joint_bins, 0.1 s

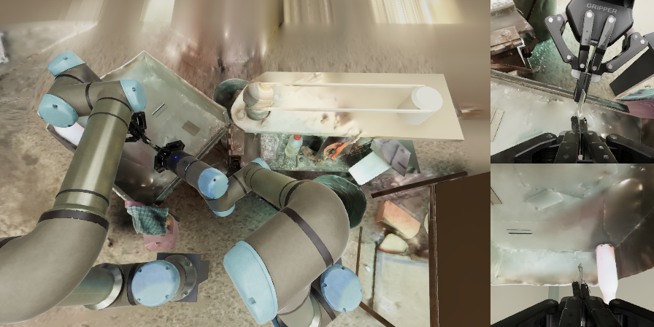R joints 128 -64 120 -210 -75 -7, 416 318 682, 52 74 -43, -82 57 0, 3. L joints 97 -83 98 -89 -108 -57, 442 361 698, -24 -34 -91, -91 41 9, 3. Camera 77 0 1461, 35 2 -94, 2 -100 -1

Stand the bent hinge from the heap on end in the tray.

128 128 128 128 128 128 0 128 127 129 127 128 112 0
